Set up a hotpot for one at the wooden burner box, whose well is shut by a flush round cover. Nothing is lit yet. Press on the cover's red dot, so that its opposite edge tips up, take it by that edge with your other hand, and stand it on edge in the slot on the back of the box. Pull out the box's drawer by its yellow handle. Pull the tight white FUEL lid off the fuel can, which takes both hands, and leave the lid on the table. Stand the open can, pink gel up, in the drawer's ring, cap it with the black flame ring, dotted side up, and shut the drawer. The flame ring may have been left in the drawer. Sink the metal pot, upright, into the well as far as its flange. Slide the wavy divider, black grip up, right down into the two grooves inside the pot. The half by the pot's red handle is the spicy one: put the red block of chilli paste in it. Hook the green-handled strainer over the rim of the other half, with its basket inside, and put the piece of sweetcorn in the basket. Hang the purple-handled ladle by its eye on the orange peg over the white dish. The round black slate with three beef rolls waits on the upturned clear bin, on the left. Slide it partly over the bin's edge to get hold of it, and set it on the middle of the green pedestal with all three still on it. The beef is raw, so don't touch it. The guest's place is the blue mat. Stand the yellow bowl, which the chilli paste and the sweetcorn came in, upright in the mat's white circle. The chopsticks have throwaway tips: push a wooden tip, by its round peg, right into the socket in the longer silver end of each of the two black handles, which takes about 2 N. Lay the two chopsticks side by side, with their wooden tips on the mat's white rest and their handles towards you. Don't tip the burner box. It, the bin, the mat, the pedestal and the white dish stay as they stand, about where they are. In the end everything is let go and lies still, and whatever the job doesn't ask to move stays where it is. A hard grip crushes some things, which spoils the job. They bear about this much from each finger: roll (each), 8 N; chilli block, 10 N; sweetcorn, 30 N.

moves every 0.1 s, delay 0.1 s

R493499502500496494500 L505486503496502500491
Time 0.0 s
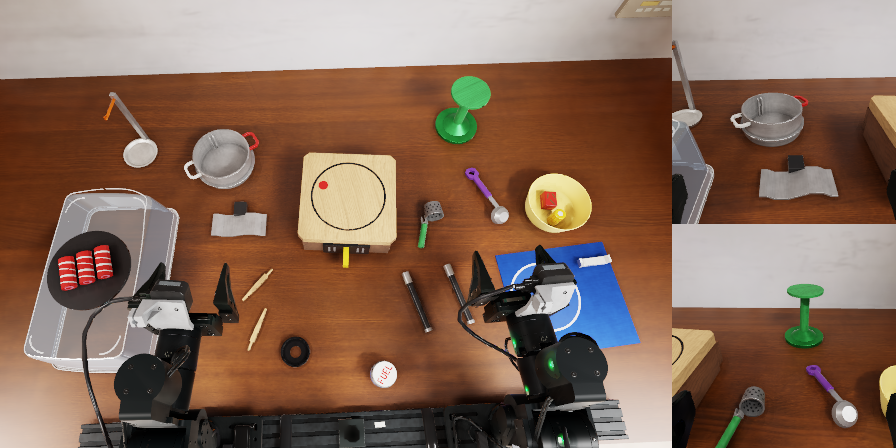C568 R561655303489509599599502511096 L442657297502512599600498498096

R486498503500491488500 L510473505491504499491
R487498503501491489500 L509469505494503499495
R484490503504489486489 L511461509494504500489
R481482504508487483489 L513465513489504500489
R478479506509486479489 L517463521485505500485
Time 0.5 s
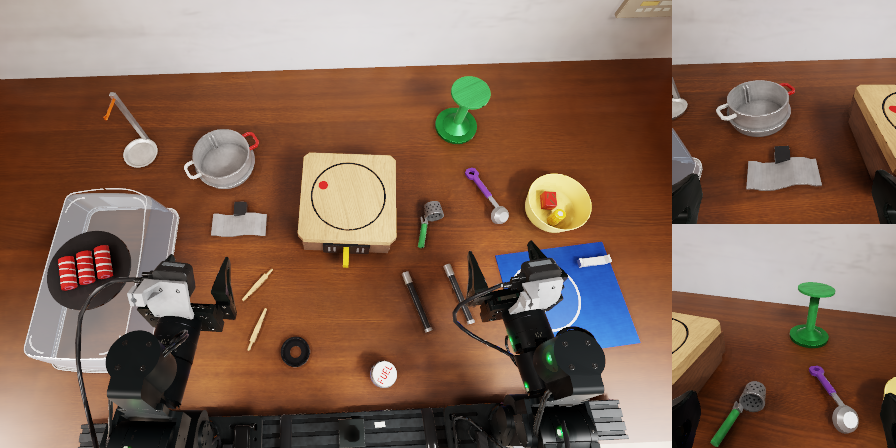C568 R558656304484511598598490517088 L445653298508528596600497493079

R476475506511484478493 L519463526486505500489
R476470506513484477491 L521469531485504501485
R476464505515484478494 L523474534485504501489
R481468503512487483500 L516478525492502501495
R481471503512488484494 L516482526493502501489
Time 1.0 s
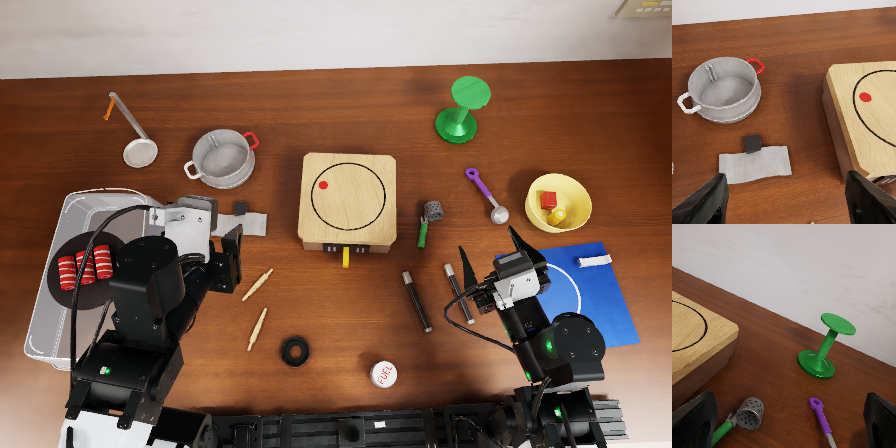C568 R551652307470508595588464531074 L454646309515554582599495485056

R480471503513487483494 L519486528491503502489
R482472503511489485500 L519483529493503501495
R482475503511488485493 L520492528492502501489
R481475503512488485493 L523494529491502502489
R482477504512488485500 L523493531492502502495
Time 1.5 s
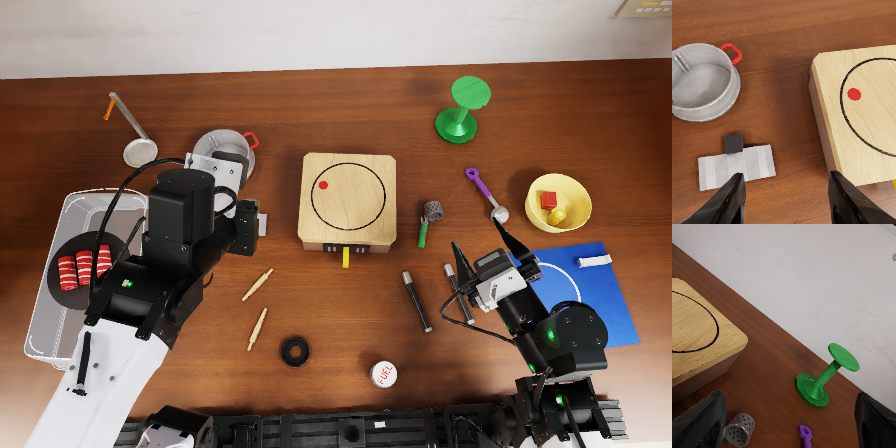C568 R546649308460507591576446537064 L462646319517569570598495481038

R482479503512488485494 L524499530492502502489
R482481503512488485494 L525503530492503502489
R482482503512488485500 L527505530492503503495
R481484504512488485494 L527511527490503503490
R481485504512487485494 L528514524490503504490
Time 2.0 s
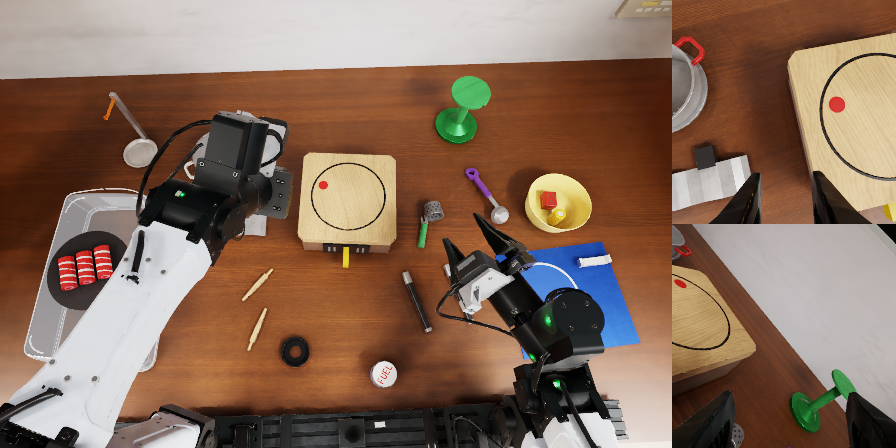C568 R541649310451509587559431541055 L472652330517582555597496476023

R482487504512488485500 L526515523491502504495
R481489505512488485494 L526518520491502504493
R481490505513487485494 L526521519491502504493
R482491505512488485500 L525521518491502504500
R480496506514486483494 L524523516491502504494
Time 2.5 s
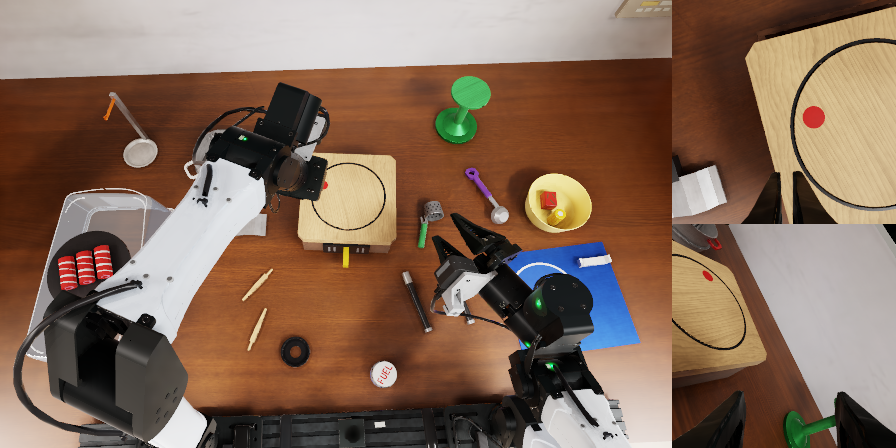C568 R536652311443513581542420542046 L482662336514591539596498472007

R478499507515485482494 L523524515492502504494
R477504508516484480491 L516514512496501502500
R476508507516483479494 L509504509
R477506509518484479491 L504495507
R477506511519484478494 L504492507
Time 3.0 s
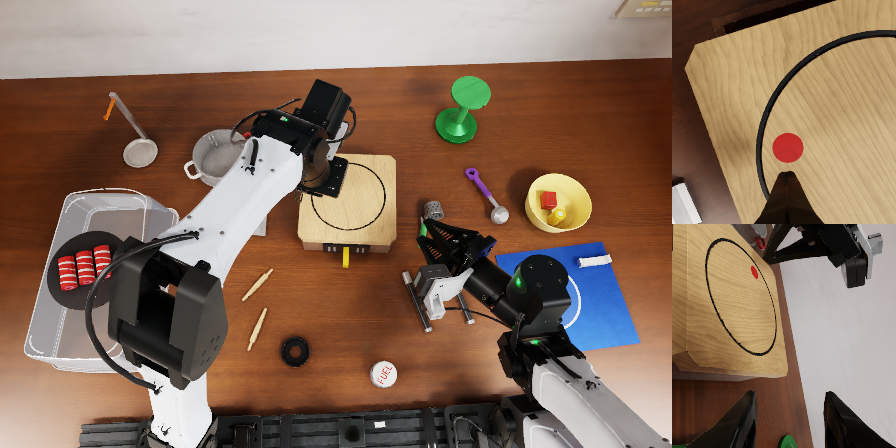C568 R529661313433522571512409539033 L488672339510596527595499469000

R477508512519485478487 L503494505
R477509513519485479489 L503495505
R483502511516489485495 L503497504
R484500512515491489500 L502499502
R484499512514493492500
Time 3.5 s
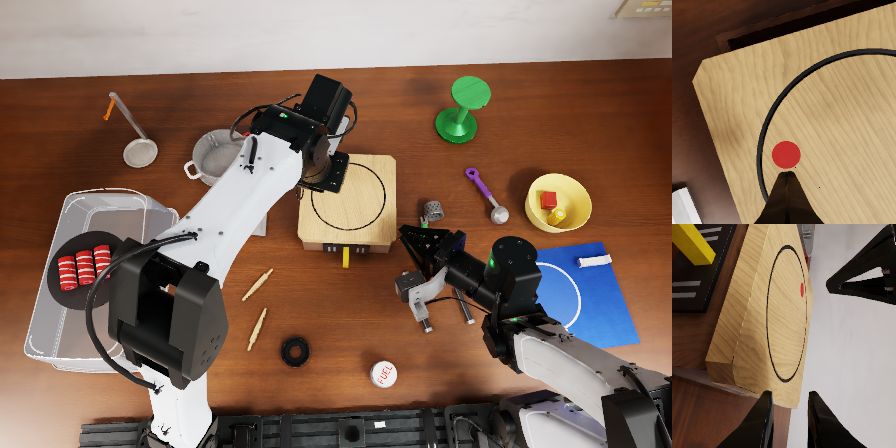C568 R523670315429530563484405528019 L489670340510595529595499470000

R484502513511494493500
R486502512509495494500
R489498513509497495500
R490494513509498498500
R490492513510499500500
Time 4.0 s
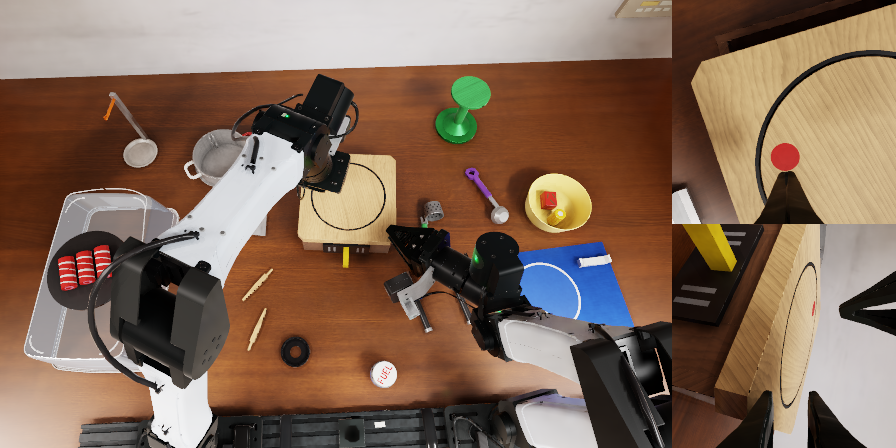C568 R518674317426530561474405516019 L489670340510595529595499470000

R489492514509499501500
R489494513508500502500
R490494513508500502500
R492494511506500502500
R494494509503500501500
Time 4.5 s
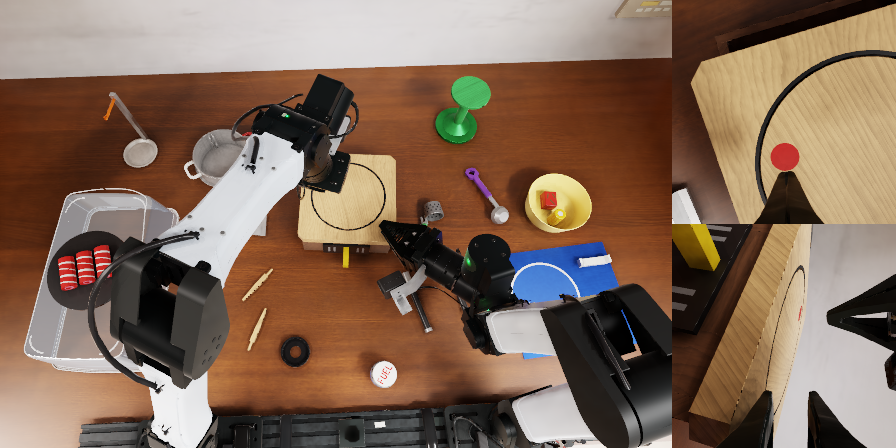C568 R515674319425524562475403506019 L489670340510595529595499470000

R495492509503500501500
R495491509503500501500
R496492508503500501500
R496492507503500501500
R497495505
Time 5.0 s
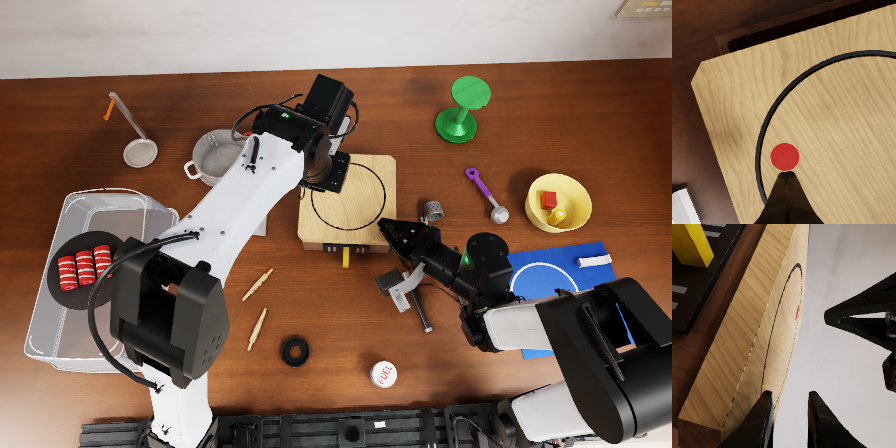C568 R514673320425522562475403505019 L489670340510595529595499470000

R498497503
R499498502
R500498501
R500499501
hold
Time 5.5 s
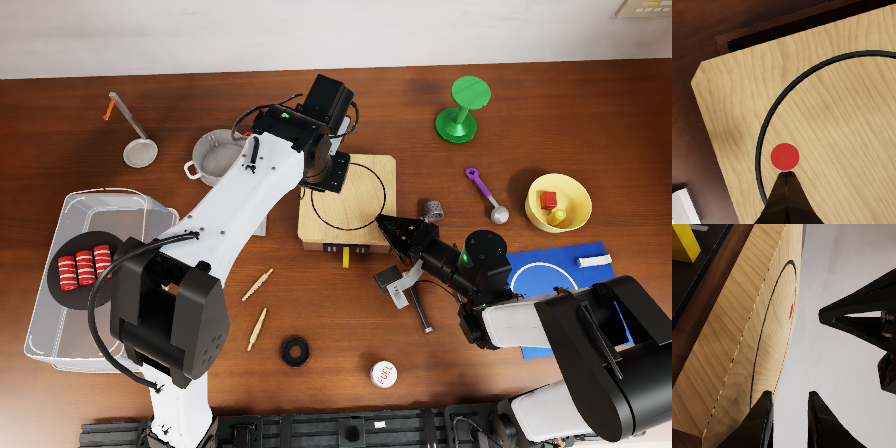C568 R514672321425521562475403503019 L489670340510595529595499470000

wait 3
L499507500
L499513499
L499518498
L496522494497500502500
L496520493497500502500
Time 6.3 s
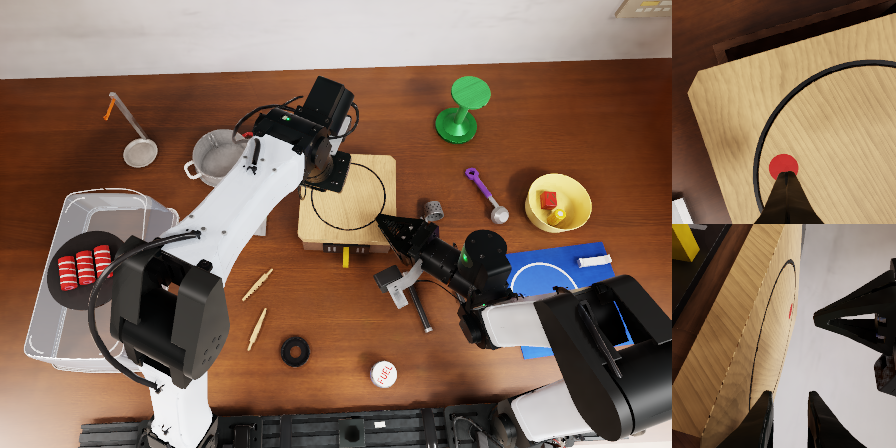C568 R514672321425521563475403503019 L490672341511595530595499470000

L497518495
L497518496
L498518496
L498518496499500501500
L498517496
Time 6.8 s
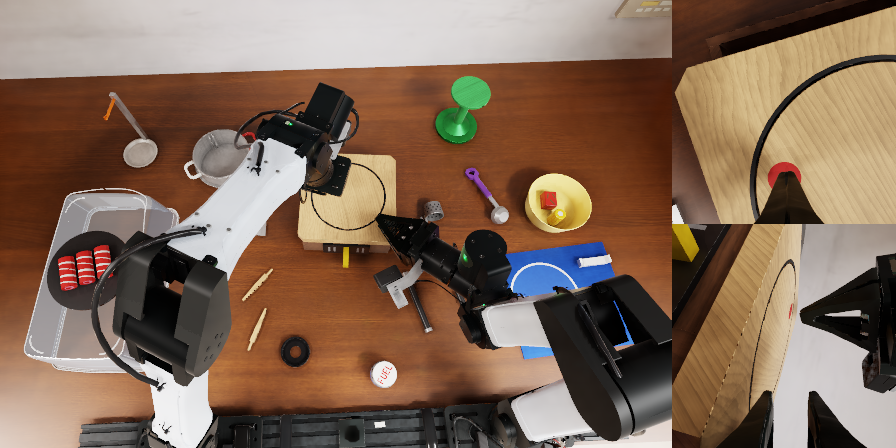C568 R514672322425521563475403503019 L490675342510595530595499470000

L497514495
L497512495
L497511495
L497511495
L497511495
L497511495
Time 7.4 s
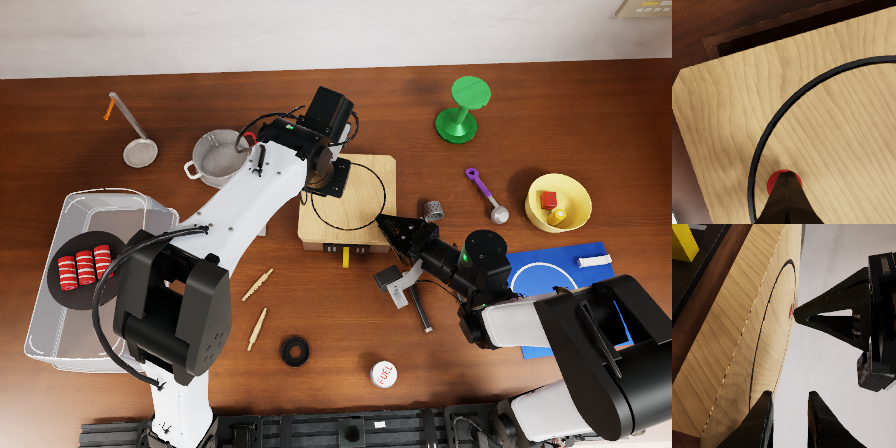C568 R514672322425521563475403503019 L490677342510595531595499470000

L498508496
L499505498
L499503498
L500502499
L500501499
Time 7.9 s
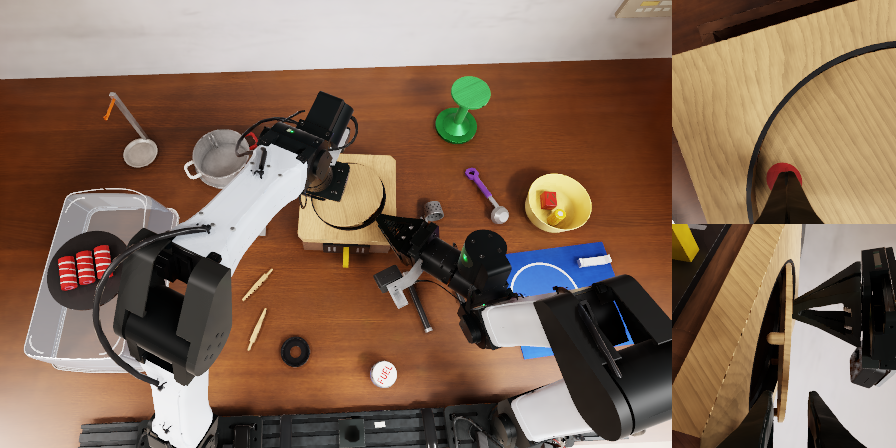C568 R514672322425521563475403503019 L489679341510595530595500470000

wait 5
R495501505498501500500
R492502510497501499500
R492503509497501499500
R492505507496501499500
R492506505495500498500
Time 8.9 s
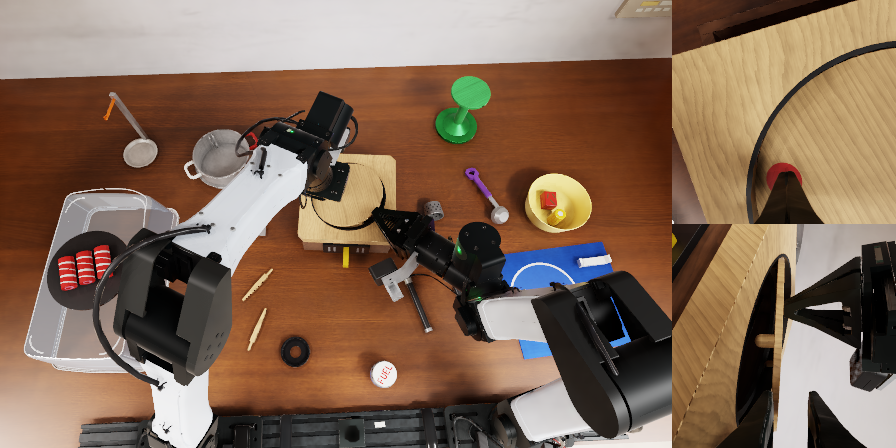C568 R512672324425522563475403504019 L489679341510595530595500470000

R492506506495500498500
R494503504497500499500
R494503503496500499500
R494506502495500498500
R493505503495500498500
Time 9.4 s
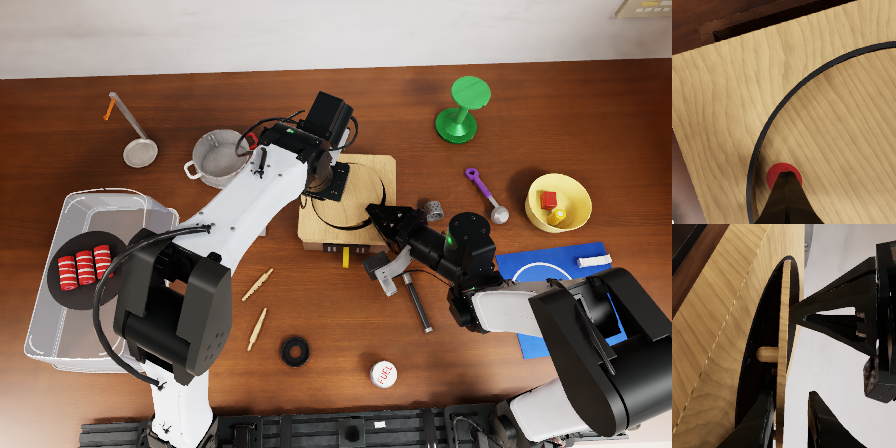C568 R509673327426527561473404510019 L489679341510595530595500470000

R493503504496500498500
R495502502
R497501500
R498502499
R498502498
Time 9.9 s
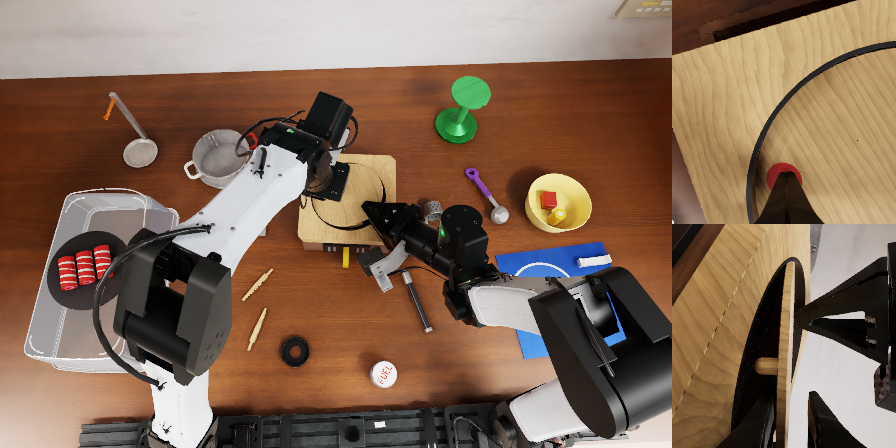C568 R508674328426530561472405513019 L489679341510595530595500470000

R498502498
R499501498
hold
hold
hold
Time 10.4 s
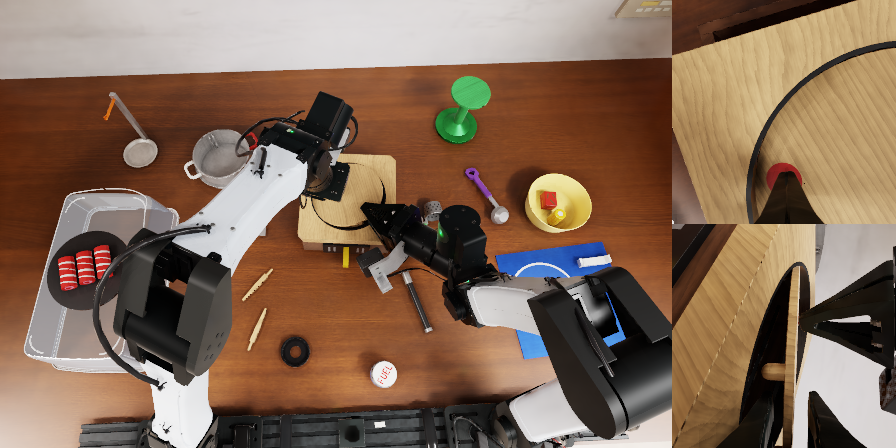C568 R508675328426531560471405514019 L489679341510595530595500470000

R500499500500500501482
R500499500500500501482
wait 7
L502486503502500498500
L504472507505500497500
L505467509506500496500
L504463495505505495500
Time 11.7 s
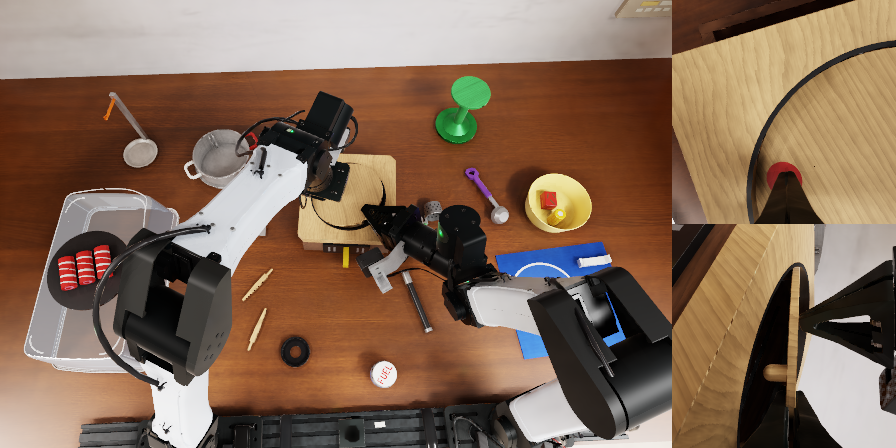C568 R507675328426531560472405514005 L489679340509595529595500470000

L503460483504509493500
L502459477503511492500
L504462473505515489514
L505469471507518487511
L509472470509521485512
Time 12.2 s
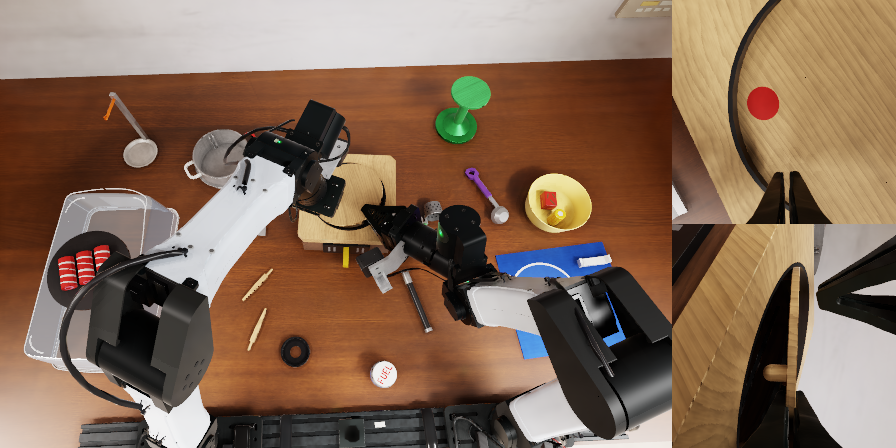C568 R507675328426531560472405514005 L488675330516596524592495461008

L511470473512523484500
L512468475513524483508
L512468474513524483506
R500485501503500501496 L510471477512522484509
R499470503506500502496 L510474480511520485506
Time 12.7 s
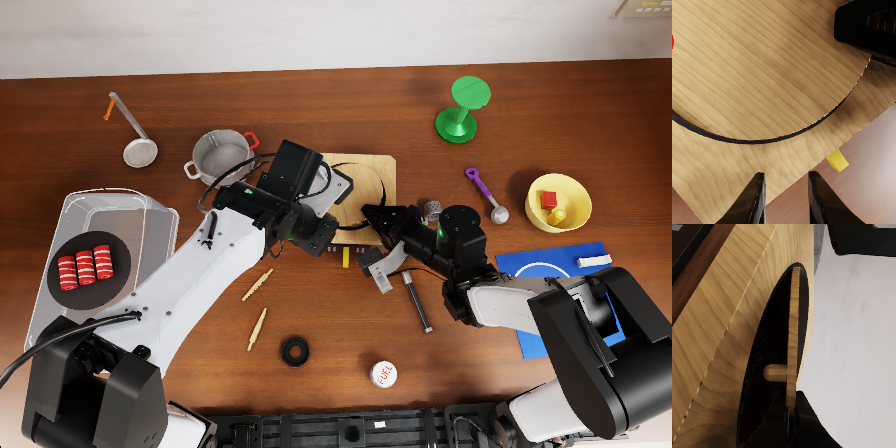C568 R507674328426531560472405514005 L491673315537590523576484437023

R499459504509500503496 L509475484510518486500
R499449507508500505496 L509477481510519486506
R501449508505499505496 L509478478512520485506
R501460506503499504496 L508477485511516487500
R501468510497499506496 L508479484511517486506
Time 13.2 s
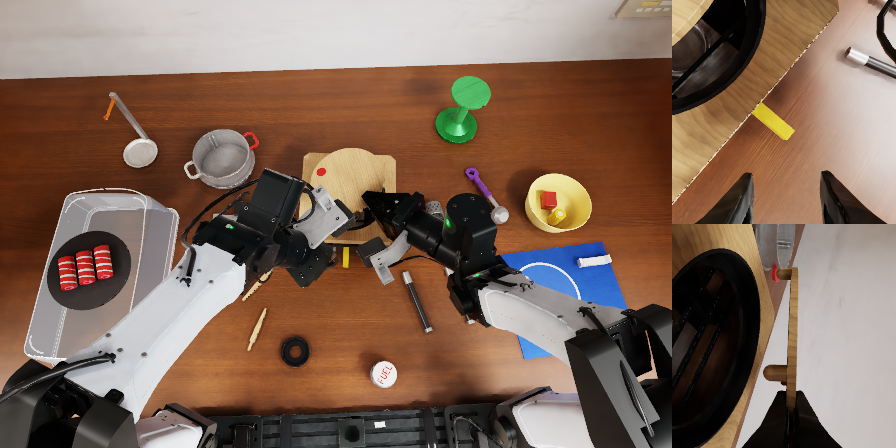C568 R507662329426527562474404511005 L493673304553583517558479422033

R503478513488499506496 L509482481512518484506
R504477517483499508496 L509486472512521483509
R504472518483498510496 L511487469512523483507
R503470518484498511496 L512490469511524482509
R503473517483497511496 L512494469511524482506
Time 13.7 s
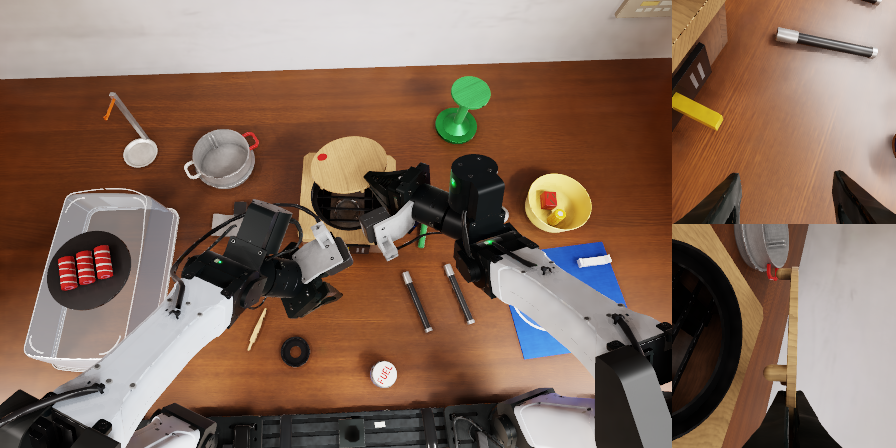C568 R508655335425536556479407531005 L495677292567574507536477410046

R502479516481497511496 L511496469511524481508
R502483516480497511496 L510496470512524481506
R502486516479497511496 L510496471513523480509
R502486516479498511496 L510498471513523480506
R502488516479498511496 L511501471512523480514
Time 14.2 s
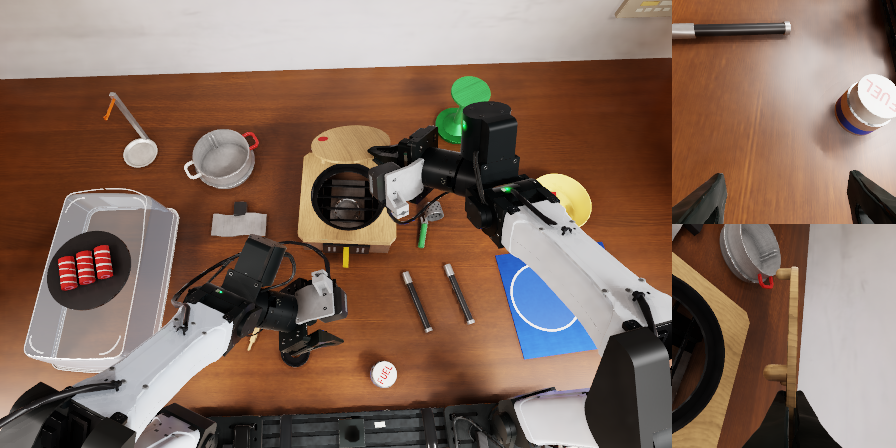C568 R509648342422542545488418556005 L496684277578562491506479402060

R502489516480498511496 L512502471512524480512
R503492517480498512496 L513503472512523481506
R503494516479498512496 L515505473513522482500
R504497516479498512496 L521502482512516485500
R503497516479498512496 L525499489510511488500
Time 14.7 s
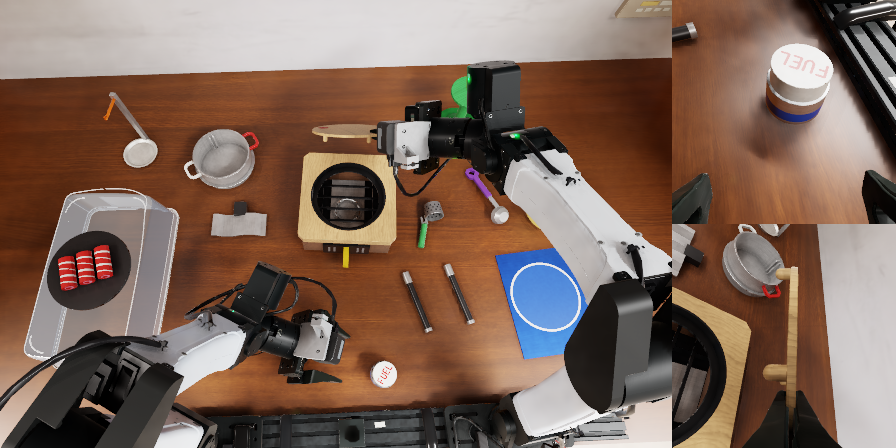C568 R510646348418546535496435576005 L498692265583551477480488403072

R504499516479498512496 L519493496505506491500
R504500516480498513496 L511491500500502495500
R504503516480498513496 L507489504500501495500
R504505516479498513496 L507488505501501495500
R504505516480498513496 L507488505502501494500
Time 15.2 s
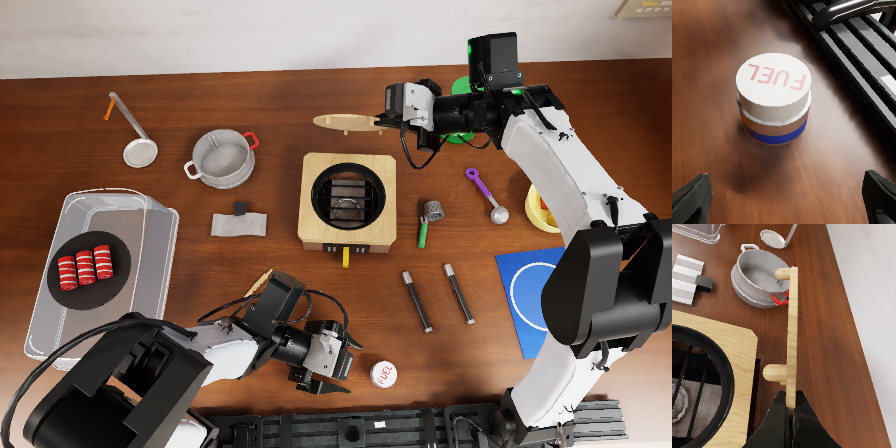C568 R511648355414546522502460592005 L503695261583548473471496404072

R504505517481499513496 L507487506502501494500
R504501512487499511496 L506489505501501495500
R504501510487499510496 L505491504501501497500
R505501508486499510496 L504492505502500497500
R505503510487499510496 L504494506
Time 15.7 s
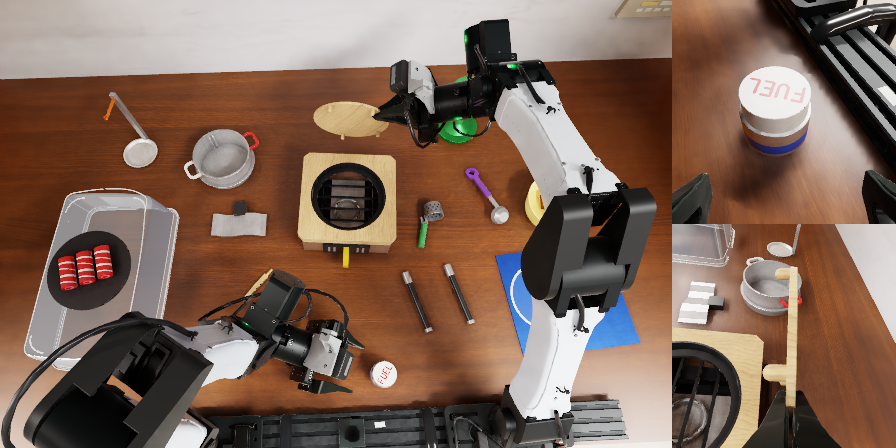C568 R511651361410542511505485599005 L504693261585545472470497405072

R505504508490499509496 L503495504
R504504506490499508496 L502497504
R503503504489499508496 L501498503
R502505506488500508496
R503507506488500507496
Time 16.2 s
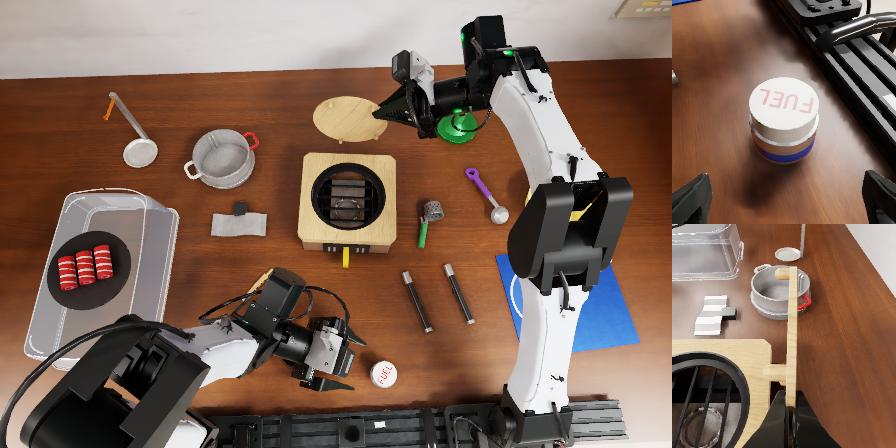C568 R511653363408540504505501600005 L505692262586544473470498405072

R504505505491500507496
R504502504496500506496
R505499503498500506496
R505498503499500506496
R505498503499500506496
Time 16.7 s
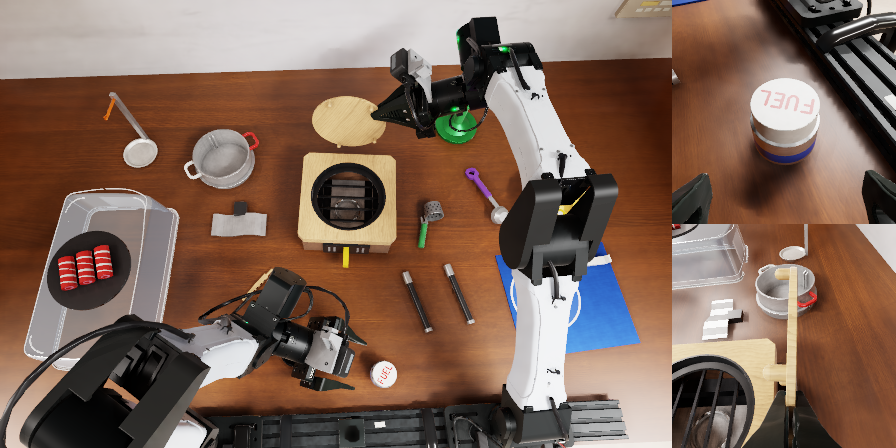C568 R510655363408539501505509599005 L505691262586544473470499405072

R505500503499500506496
R504501502499500505496
R502500501499500503496
hold
hold
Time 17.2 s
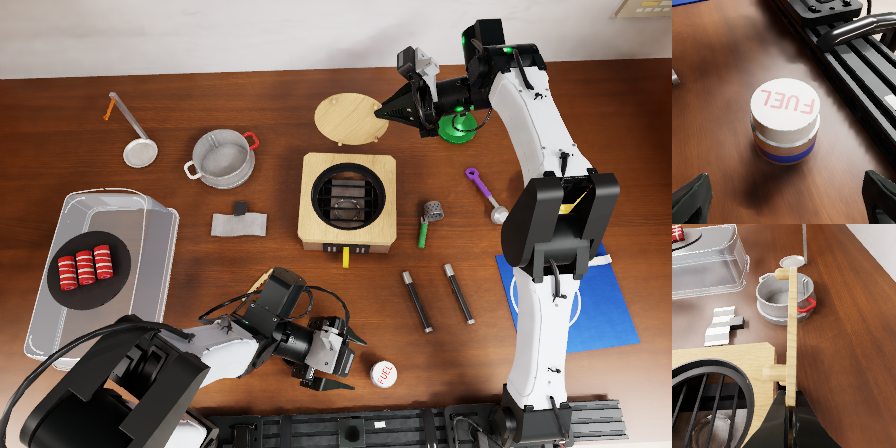C568 R512654364406535501505511599005 L505691262586544473470499405072

hold
hold
hold
R501509500 L504508492496500503500
R502516500499499499496 L507515485492500506500
R502517499 L504517483490500508500
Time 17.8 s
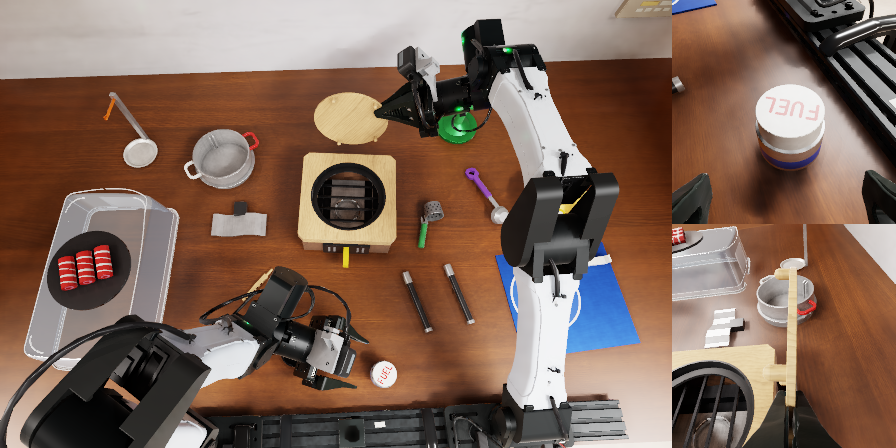C568 R512654364406534501505511599005 L507691262586543473469502405072

R502520500 L505519487491498508500
R502516500 L509517492496498505500
R502513499 L509517492496498504500
R502513498 L502517491494497506500
R502510498 L500516492494497506500
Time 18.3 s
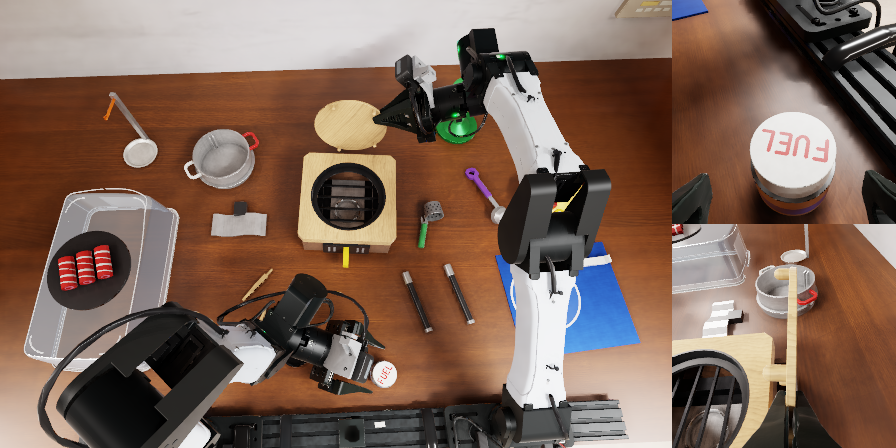C568 R512660364406534500504512599005 L513693261586542472468502405072

R502509497500500500496 L500515492495498505500
R502508497 L501516491496498505500
R502507496 L501515492496498504500
R502503497 L501515492496498504500
R502502496 L500516492496498505500
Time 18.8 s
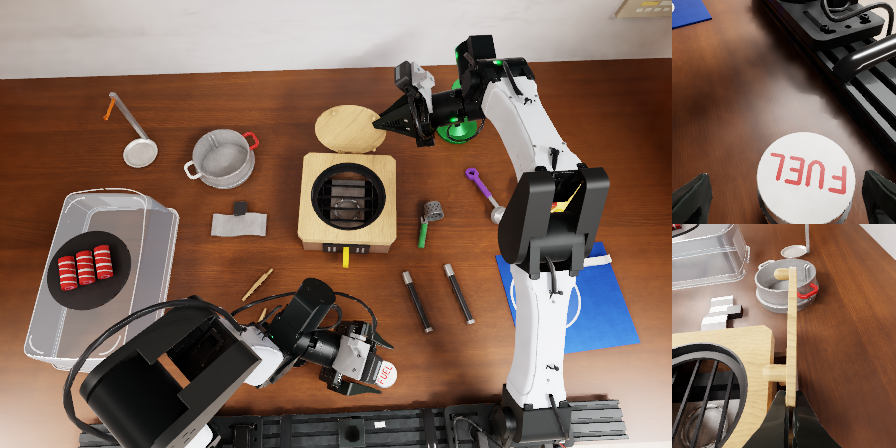C568 R512663364406534500504513599005 L517693261587541473469504405072

R502501497 L498515492496498506500
R502500497 L495514493496498506500
R501497497 L494513494496498505500
R502497497 L494512494496499505500
R501497497 L493513494496499505500
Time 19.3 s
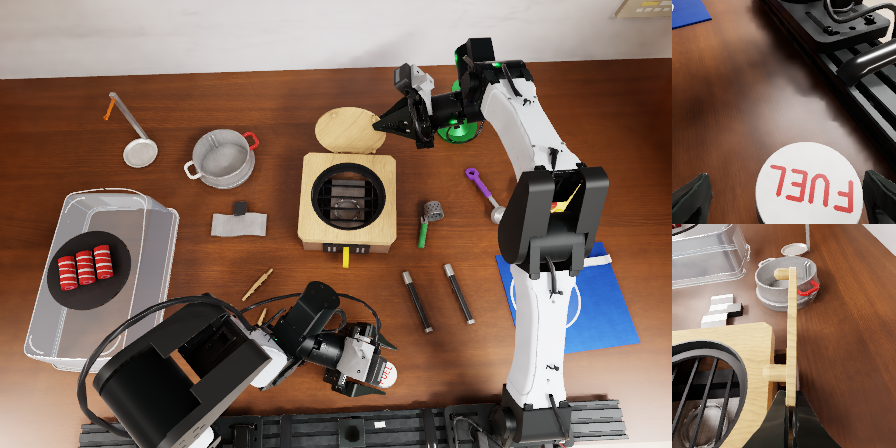C568 R512664364406534499504514599005 L518694260587541473469503405072

R501494498 L493513494496499505500
R501492499503500500497 L494511494497499504500
R501491499503500500497 L495507495498499503500
R501490500 L497504497
R500491500
